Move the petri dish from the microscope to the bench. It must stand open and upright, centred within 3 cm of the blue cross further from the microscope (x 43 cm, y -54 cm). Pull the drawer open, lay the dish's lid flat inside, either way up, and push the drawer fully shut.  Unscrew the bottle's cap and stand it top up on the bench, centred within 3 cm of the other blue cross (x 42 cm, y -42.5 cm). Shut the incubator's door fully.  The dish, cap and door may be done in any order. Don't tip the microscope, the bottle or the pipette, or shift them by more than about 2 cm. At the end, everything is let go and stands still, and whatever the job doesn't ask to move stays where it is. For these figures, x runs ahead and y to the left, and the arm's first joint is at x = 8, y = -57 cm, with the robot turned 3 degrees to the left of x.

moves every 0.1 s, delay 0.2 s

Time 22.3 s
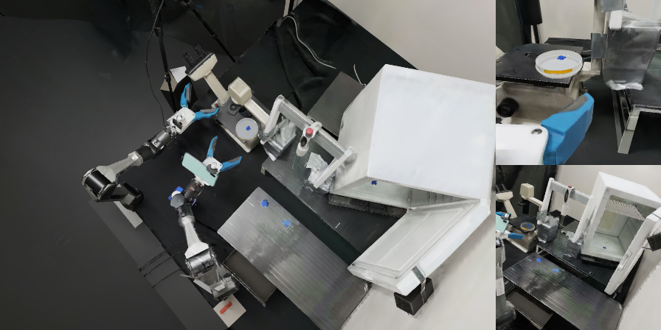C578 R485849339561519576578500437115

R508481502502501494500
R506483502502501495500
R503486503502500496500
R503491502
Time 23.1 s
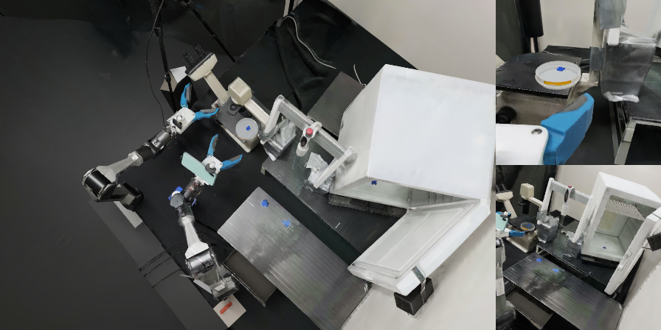C578 R486845340563514577578498437115

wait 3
R510502511
R520503522500501500500
R520504523
R519507527498500500494
R516509527498499500494
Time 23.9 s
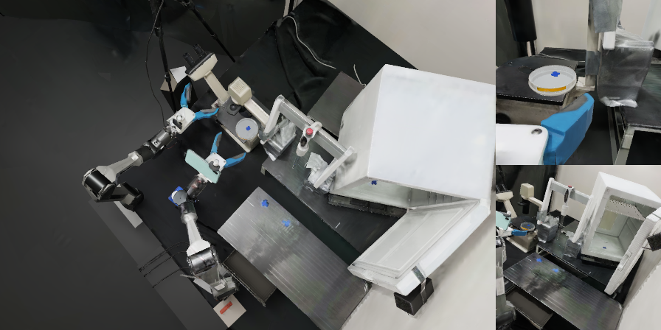C578 R491844343564514575576499435115

R515508527
R509508519
R506507516499499500500
R504506515
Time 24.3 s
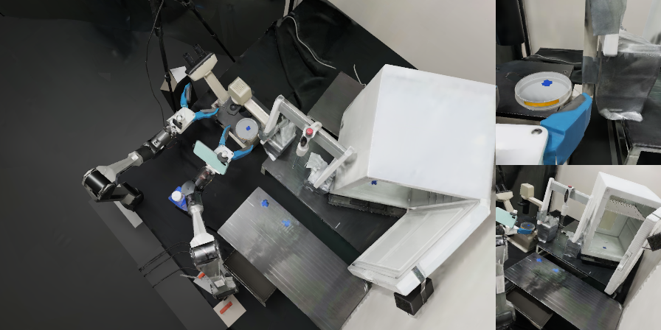C578 R498845351565514574575498434109

R505506515
R505506514
R504506512
R502505511
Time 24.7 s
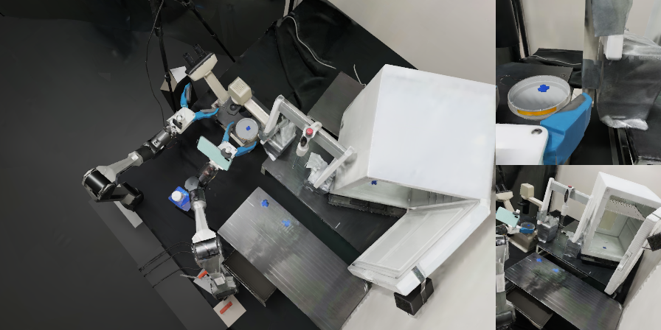C578 R501846354566514574575498434109

R501505511498499501500
R501505511
R501506509
R500509506
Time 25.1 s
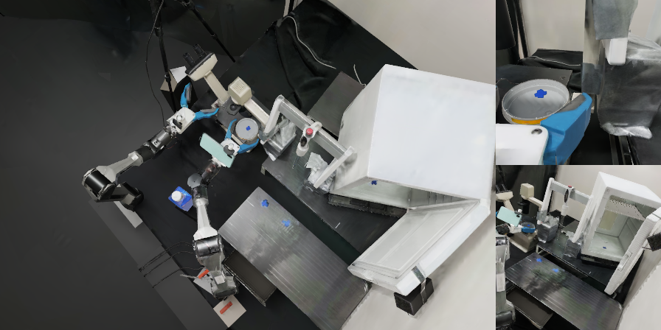C578 R503846357566514574575498434109

R499509504
R497509503
R497508503
R496508502
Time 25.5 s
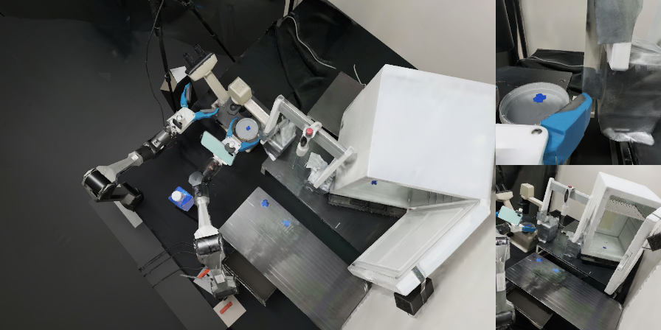C578 R505845359566514574575497434109

R496508502
R497507502
R498505501
R499502501
hold
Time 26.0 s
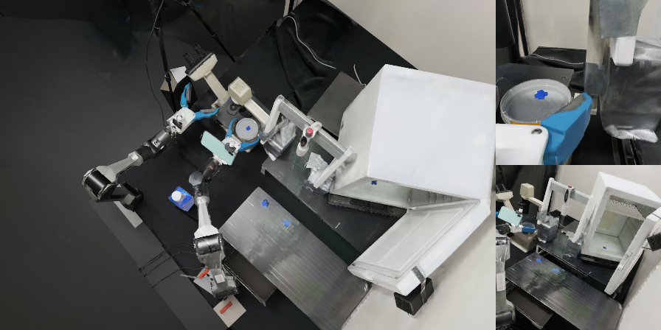C578 R504847359565516574575498434109

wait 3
R500501500500500500472
R500501500500500500472
R500501500500500500484
R500501500500500500488
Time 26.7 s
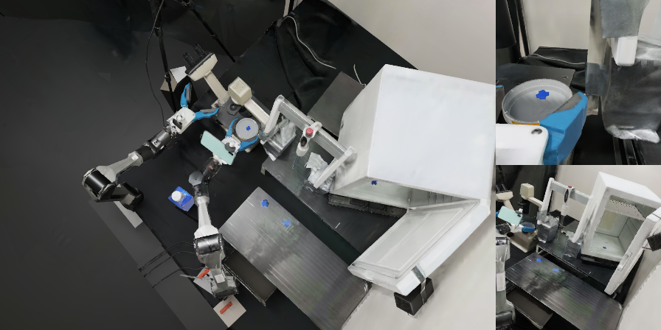C578 R504847359565516574575498434095

R500501499500500500488
R500501499500500500488
R497487487500496500490
R494472474500492499490
R493474462500488499490
R494476458502486500490
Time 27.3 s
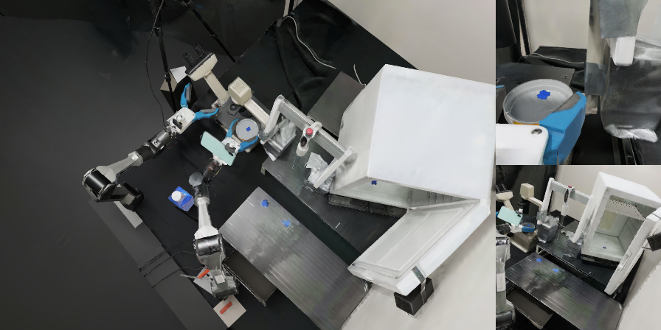C578 R503847357563517575577497436093

R495480456503484500490
R496483471504489500490
R496485471504489500490
R496485467503488500490
